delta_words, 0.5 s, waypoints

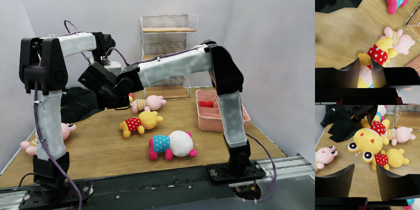R -173 320 577, -29 37 88, 95 3 30, 58. L -228 342 741, -12 90 42, 75 -20 63, 25. Camera 533, 0 50 86, 100 0 0

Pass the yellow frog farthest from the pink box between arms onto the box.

R right 6 up 1 away 5 tipaway 2 cw 2 tipright 1 close 1 L left 3 up 23 away 1 tipaway 4 close 25
